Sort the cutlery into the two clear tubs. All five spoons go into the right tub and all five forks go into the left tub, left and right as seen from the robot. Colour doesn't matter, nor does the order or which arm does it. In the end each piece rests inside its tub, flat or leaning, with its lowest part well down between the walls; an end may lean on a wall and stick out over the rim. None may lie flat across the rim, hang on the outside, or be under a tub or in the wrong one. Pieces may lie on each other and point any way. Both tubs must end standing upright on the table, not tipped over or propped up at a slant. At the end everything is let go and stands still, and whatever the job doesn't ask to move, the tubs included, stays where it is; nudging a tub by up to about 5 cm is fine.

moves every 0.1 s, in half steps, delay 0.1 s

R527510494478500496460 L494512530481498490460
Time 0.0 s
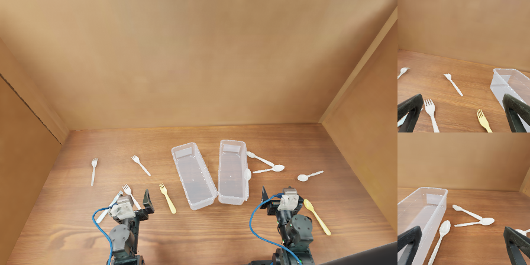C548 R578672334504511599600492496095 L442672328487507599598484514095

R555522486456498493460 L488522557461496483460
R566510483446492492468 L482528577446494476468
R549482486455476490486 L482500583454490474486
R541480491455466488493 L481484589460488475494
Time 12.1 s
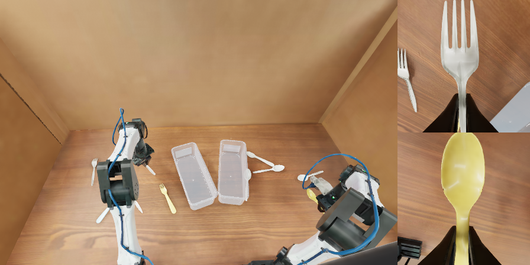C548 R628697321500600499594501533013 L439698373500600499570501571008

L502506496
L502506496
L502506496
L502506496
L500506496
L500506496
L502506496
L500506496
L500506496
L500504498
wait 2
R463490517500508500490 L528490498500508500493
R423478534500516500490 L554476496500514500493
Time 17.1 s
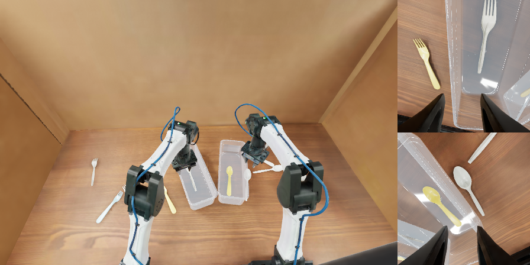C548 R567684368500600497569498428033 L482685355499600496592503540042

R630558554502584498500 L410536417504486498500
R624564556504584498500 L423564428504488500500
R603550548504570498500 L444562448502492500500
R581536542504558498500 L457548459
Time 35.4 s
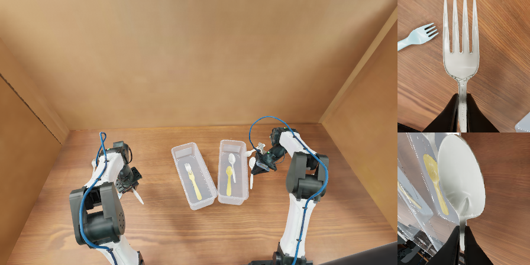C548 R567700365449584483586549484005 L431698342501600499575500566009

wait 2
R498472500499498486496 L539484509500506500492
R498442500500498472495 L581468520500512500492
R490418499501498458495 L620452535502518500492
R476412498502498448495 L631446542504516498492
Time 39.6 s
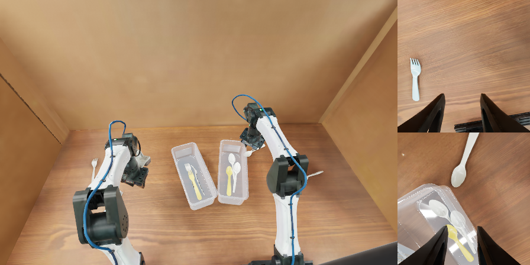C548 R566686392509598515579502438033 L436688341501600495597498476042

R570560556515550507500 L353532453508546501500
R564564549515548509500 L353532453508536501500
R553554536512538507500 L379530459504528500500
R542542525508532507500 L404530465500524500500
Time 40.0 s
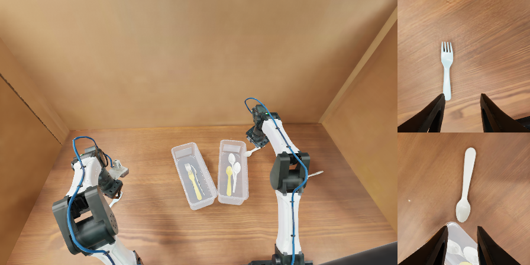C548 R577696404510596526559515421033 L408696333500600498592499462042

R529524512504520504500 L449520480498520498500
R520514506502512502500 L477506490500516500500
R514508499500508502500 L492498499502510500500
R512506499 L494494502504506500500
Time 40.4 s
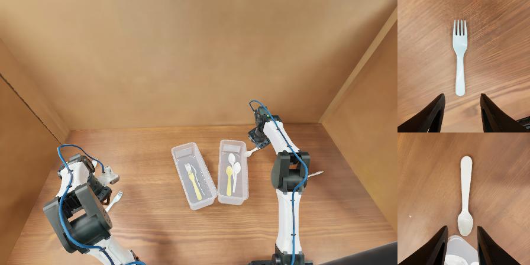C548 R579698406511596528553518417033 L403699330502600496590497456042

R512506499 L494494502504504500500
R512504499 L494494502
R512506499 L494494502
R508504499 L496494502
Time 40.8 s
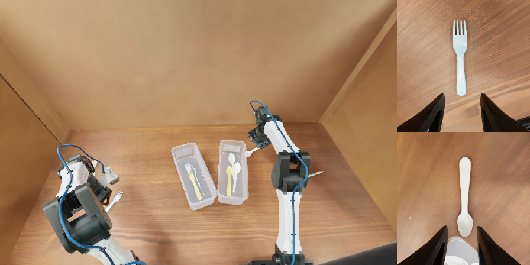C548 R580698406511596527552518416033 L402699330501600497589497454042

R504504498 L498494502
L500494504
L500494504
L500494504
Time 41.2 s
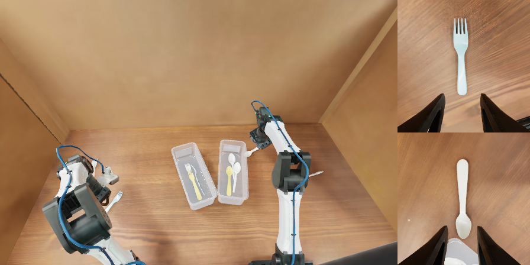C548 R580698406511596527551518416033 L402699330502600497589497454042

L500494502
L500494502
L498496502
L498496502
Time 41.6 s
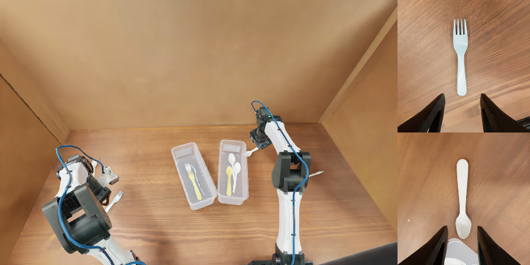C548 R580699406511596527551518416033 L402699330502600497589497454042

L498496502
L500496502
L500496502
L500496502
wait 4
R501534510 L498534500
R505566518 L496568500
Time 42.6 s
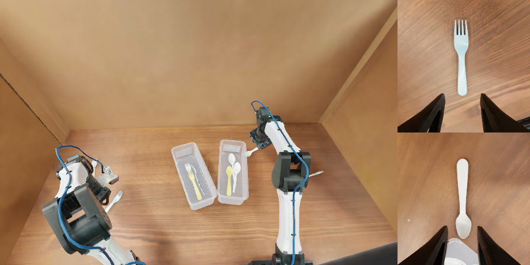C548 R580699406511595528551519416033 L401699331501600499589499454042

R505584514496498500500 L505588488494500496500
R506582506494498500500 L514596475487500491500
R506558506 L514590475487500491500
R505538510 L514584473487500491500
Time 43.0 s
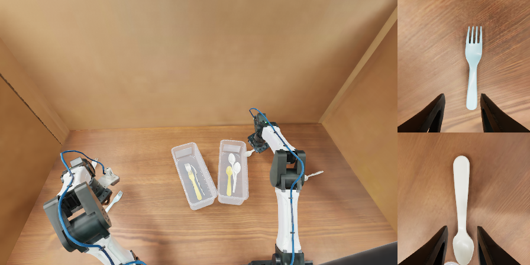C548 R581712409511596527551518416033 L399707333497600504589504454042

R503528510 L514572473487500491500
R503524508 L514566473487500491500
R501518510 L516560473487500491500
R501510510 L516554473487500491500
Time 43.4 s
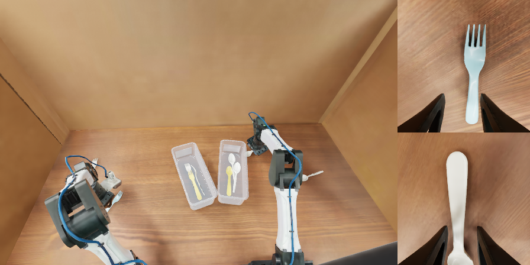C548 R582718410511596526551517416033 L399714333497600504589504454042

R503512510 L516550473487500491500
R503516508 L514548475487500491500
R501514508 L514544475487500491500
R502514506 L514540475489500491500
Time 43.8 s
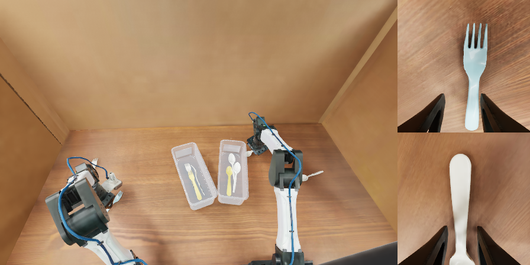C548 R582718411511596528551519416033 L400716333498600503589503454042

R502514506 L514536475488500493500
R502514504 L514536475488500493500
R502514504 L516536475489500491500
R502514504 L516534475489500491500
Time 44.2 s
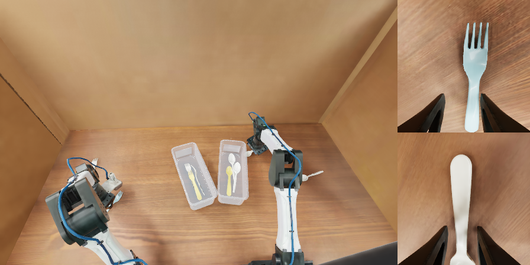C548 R582718411511595528551519416033 L400717333498600503589503454042

R502514502 L514528479490500493500
R500514498 L507516487494500496500
R500514496 L505508492
R500514494 L505508492
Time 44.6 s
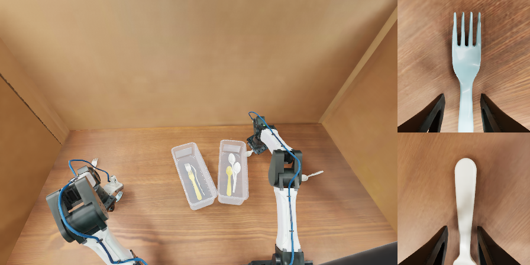C548 R582718412511595529552519417033 L401719331501600500589499455042

R500514494 L505508492
R500514494496500500467 L504508494496500498460
R500514494496500500467 L502508494496500498460
R498512496496498502489 L502508494496500500483
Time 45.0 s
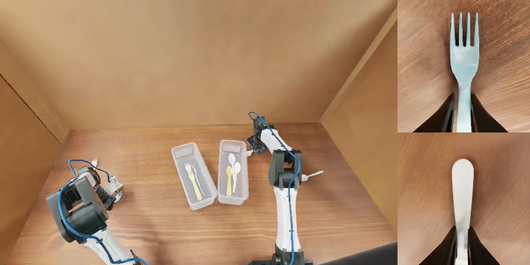C548 R583719412511595528552519416012 L401719330501600499589499455015

R496510496498498502489 L500506494496500502489
R496510494498498502489 L500504494496500500489
R497510492 L500506494496500500489
R497474482 L504466494
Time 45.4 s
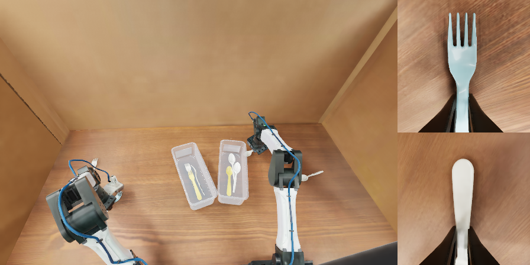C548 R583719412511595529552519417012 L401719330502600499589498455013

R498438472 L508428497
R517388465 L521376512
R535338463 L519330544513500513490
R533342491512502501490 L508360551519500517490
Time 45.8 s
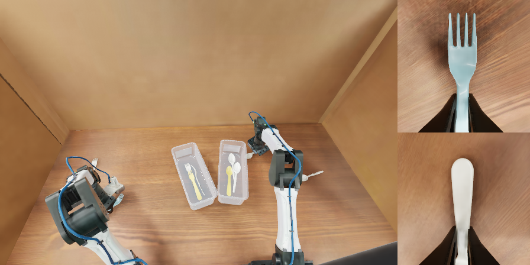C548 R584717404510598516552509415012 L406708327507599491588489455013

R520352526526500498490 L499416542517498515490
R502374530528498498490 L496464520507496509490
R492396519522498498490 L499476510504496506490
R493400517520498498490 L499476512504498506490
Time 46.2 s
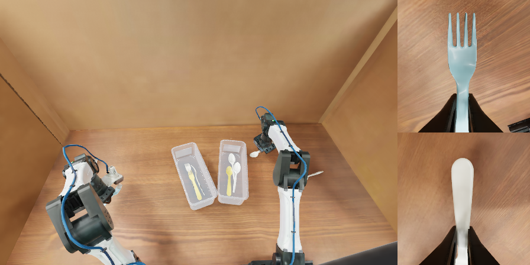C548 R589711405510598519551511415012 L406700330503600497589496454013

R493400515520498498490 L499476512504498506490
R493404517520498498490 L497476514506500506490
R493418515518498497490 L495480510506500504490
R495446510512498499490 L496486506
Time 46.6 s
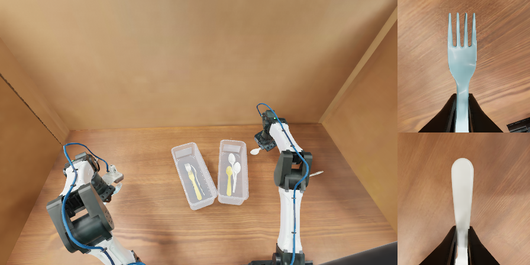C548 R588703406510597524551515415012 L407699332502600497589497455013

R498476504 L498490504
L500496500
R502508498
R502508498
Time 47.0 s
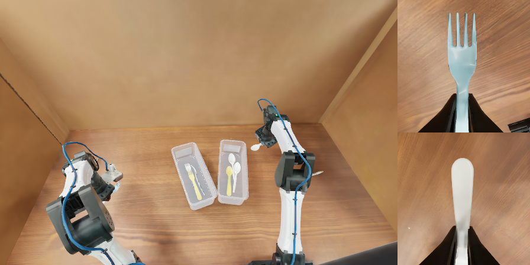C548 R587698407510596528552518417012 L406697332501600499589499455013

R502508498
R502508498
R502508498
R502508498
R502508498
R500508498
R500508498
R502508498
R500508498
R500508498
R500508498
R502508498
R485484489496486494490 L541490519500486498490
R468460477493470489490 L579478538500474498490
R446434466489452485490 L616464559502460496490
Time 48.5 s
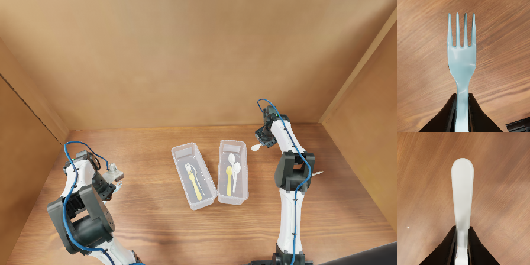C548 R587698406510596526554517418012 L410697333501600498590498456013

R432406467491440483490 L625454572504448496490
R422394472499436484490 L626450578506440496490
R418400472501434484490 L628452578506434494490
R415424461497436486490 L633464576505432492490
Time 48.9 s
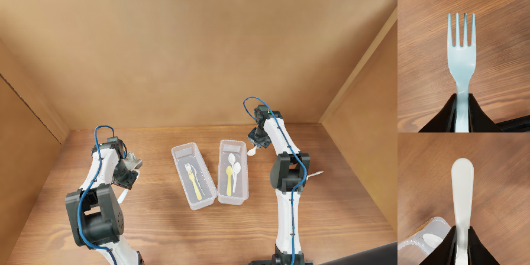C548 R576692398510598517576503435012 L431689343502600498595498470013

R413450455491436485490 L634480577501432490490
R414464449487436487490 L639502575495432490490
R414472443483438489490 L639514575493432489490
R418486444485446491490 L641518575493432489490
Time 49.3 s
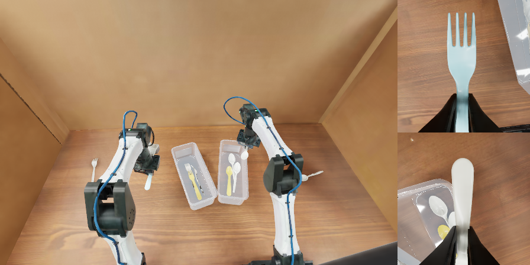C548 R558688389511599511595493469012 L458683357505600503600495499013

R418498448490456493490 L639518575493432489490
R447534462496472496490 L641518575493440491490
R474564478500486498490 L641522575492450493490
R497578488 L615566563494464496490
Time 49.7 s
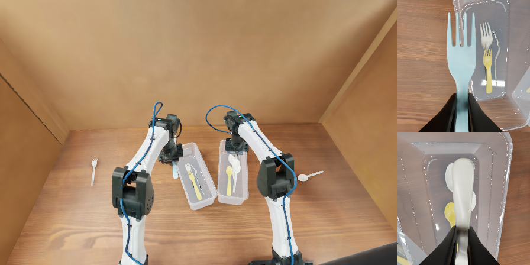C548 R547695383511599508599490488012 L482682369508600503597491523013

R505580488 L588610549494474498490
R507560492 L550642530492482499490
R507546492 L527654518492488501490
R506532494 L510636497488492503490
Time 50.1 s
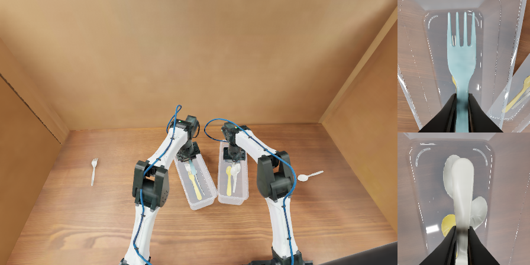C548 R547709382511599508599490488012 L494697377510599507594488531013

R506524496 L505616488486494505490
R504518498 L503588488488496503490
R506516498 L505570492490498503490
R506512496498500498517 L501558490490498503517
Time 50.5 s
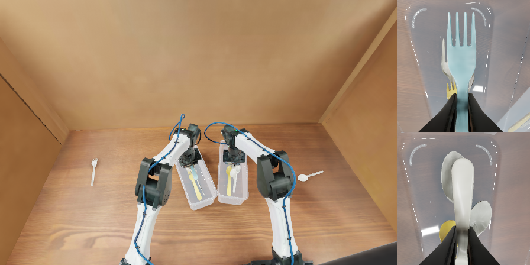C548 R547711382511599509599490488012 L494707376510599505594489533013

R506512494498500498517 L501552490490498503517
R506510496498500498514 L501548490492498503513
R506508496 L501546490492498503500
R504506496 L499546490492498503500
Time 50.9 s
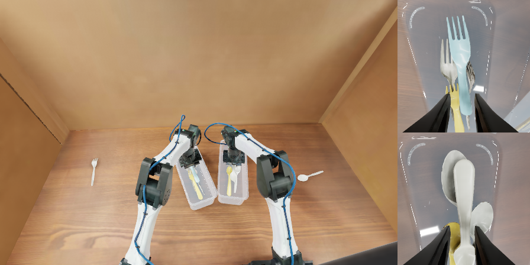C548 R547712382511599509599490488028 L495708376510599505594489533028

R504506496 L499544490492498503500
R504466496500500500514 L491492491494498504514
R504424498502500500514 L487432493498500502514
R502376506510506503507 L482366505508500501507
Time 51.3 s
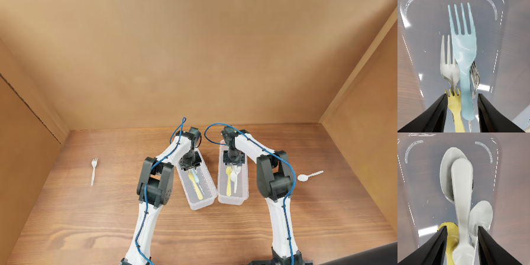C548 R548712380513599506599488489038 L494710373508600499594493534038

R494332526523512508500 L484320525522502498500
R508310529531528510500 L450322528530502500500
R524310524533544513500 L414336525534504501500
R563342515529554512500 L360382517532504504500
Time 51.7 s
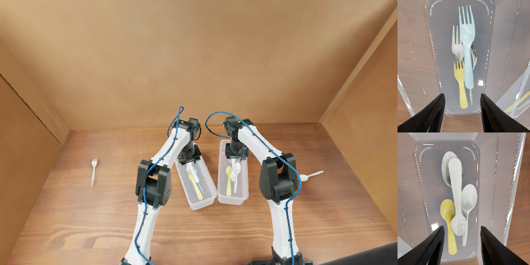C548 R549693380512599508598489483041 L492693373507600500594493533042

R598372508523562512500 L327420511527504508500
R627412498517564511500 L316452498521508512500
R633436494515562509500 L318466490517510513500
R633456486511560509500 L324468488517514513500
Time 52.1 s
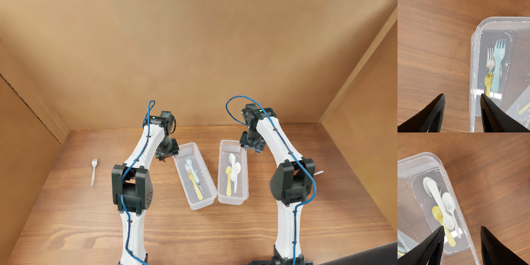C548 R566677381512598512589495454041 L466684374505599510593492535042

R630474476503558508500 L324464488517514513500
R628494474499556510500 L324466490519516514500
R626502476499556510500 L326472491521516514500
R624518476499556510500 L331488487521516514500
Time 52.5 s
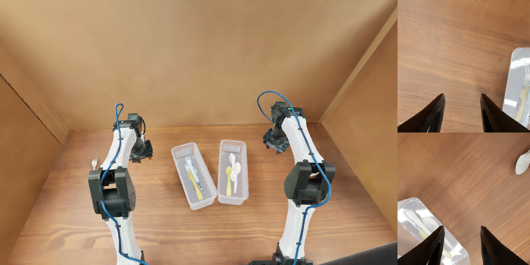C548 R594675378514598510568498426041 L434686373501599516594493534042

R622532477497556510500 L337498485519516514500
R616552479495556512500 L341506484517516513500
R616570485495556512500 L343510486517516511500
R613576491497542510500 L343522486515516509500
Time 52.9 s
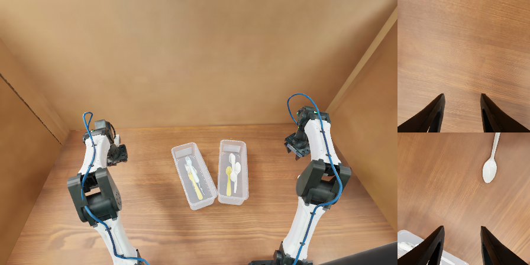C548 R616681374513599503543497410041 L406688371495596526594496533042

R613572493499528508500 L345540484511516509500
R613566493502514506500 L346546488510516507500
R611564495502504504500 L344536496513516509500
R592548501 L363514505517516511500
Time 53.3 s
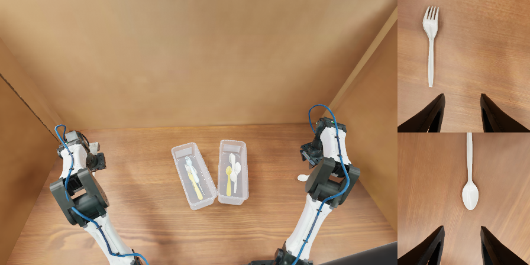C548 R636694370511599499529496404041 L381699368494596528595497531042

R572534506504496502500 L387502507515514511500
R539514513506494502500 L433488511513514509500
R519502517508494501500 L465480513512512507500
R505496518508496501500 L481476511510508505500
